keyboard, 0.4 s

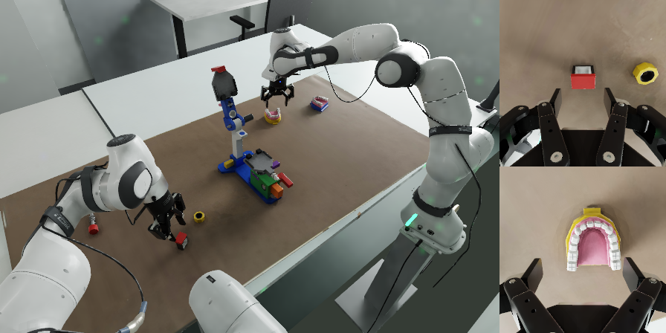R 125 802 1205, 1 100 -1, -99 0 -14, 87. L -217 790 521, 24 97 -9, 35 0 94, 58. Camera 868, 0 70 71, 100 0 0

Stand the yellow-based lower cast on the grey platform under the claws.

R> a3 f6 s3
